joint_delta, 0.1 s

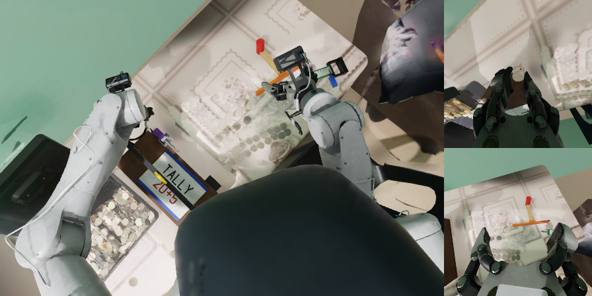R joints -88 -78 92 -127 -78 -4 65, 457 -245 246, 81 11 -58, 16 -99 4, 121. L joints 29 -61 -24 -76 25 40 -70, 505 178 117, 21 0 -98, 0 -100 0, 21. Camera 190 20 1054, 15 -5 -99, -32 -95 0

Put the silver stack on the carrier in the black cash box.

L490517499469500512482479
